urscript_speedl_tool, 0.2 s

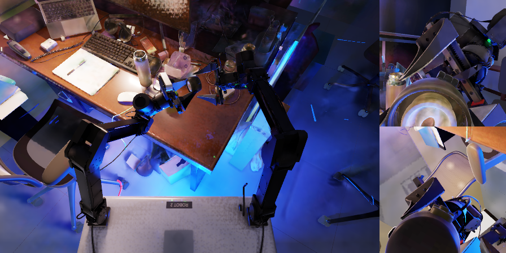R 41 604 527, -94 32 10, 22 80 -56, 85. L 13 603 521, 88 -29 38, 39 -5 -92, 63. Camera 872, 1 87 50, 100 -2 0

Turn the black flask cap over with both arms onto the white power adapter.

speedl(in_tool([-0.016, -0.004, 0.049, 0.00, 0.00, 0.00]), a=5) # right
rq_move(8) # right
speedl(in_tool([0.000, 0.000, 0.000, 0.00, 0.00, 0.00]), a=5) # left
rq_move(115) # left
